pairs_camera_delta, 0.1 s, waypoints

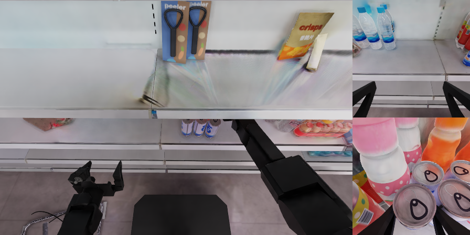R 247 -61 740, -7 -52 85, 100 -8 3, 50. L -239 158 524, -1 -63 78, 100 0 1, 99. Base. Camera 717, 0 -51 -86

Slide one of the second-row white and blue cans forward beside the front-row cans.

R: position x=-1 y=+3 z=-8 rotation rx=+0.1 ry=-0.4 rz=-0.4 grip=-20 | L: position x=+0 y=+0 z=+1 rotation rx=-0.1 ry=-0.1 rz=+0.1 | base forward=+0 left=-1 turn_left=+0.0
